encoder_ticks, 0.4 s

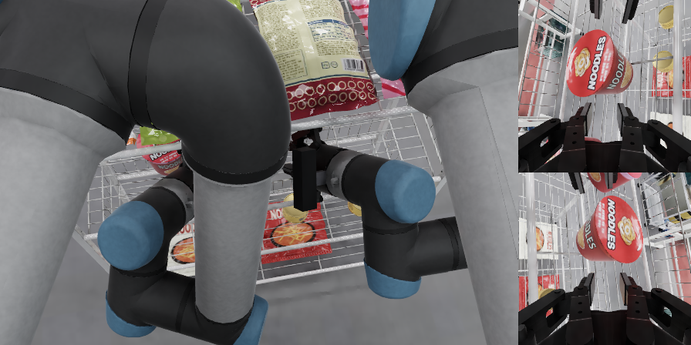R joints -181 -14 119 -238 -67 -85, 540 -26 -193, 63 38 -68, 76 -9 65, 30. L joints -206 -12 120 -245 -94 65, 538 115 -195, 62 -39 -68, -76 -9 -64, 30. Camera 129 101 594, 44 -8 -89, -17 -99 0
-8,1891,3401,-655,1286,1083,30,-293,1910,3412,-735,973,2792,30

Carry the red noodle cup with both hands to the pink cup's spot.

15,1929,3316,-611,1271,1101,30,-285,1943,3332,-687,967,2797,30
